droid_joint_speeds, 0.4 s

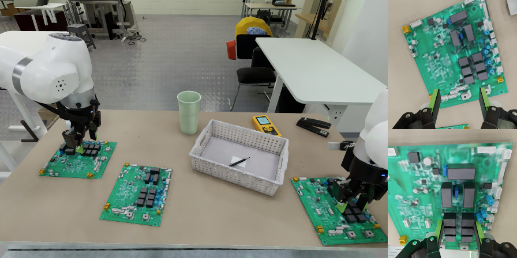R joints 18 -33 -24 -168 -16 126 10, 263 -425 22, -19 -1 -98, 4 -100 1, 48. L joints -36 -9 27 -139 17 129 -90, 463 365 72, 1 16 -99, 96 -29 -4, 60. Camera -66 23 559, 78 -2 -62, -1 -100 2

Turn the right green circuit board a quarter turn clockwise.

[-0.03, 0.05, 0.01, -0.02, 0.05, 0.06, 0.14, 0.84, 0.08, 0.14, 0.04, 0.09, -0.01, 0.06, -0.20, 0.27]
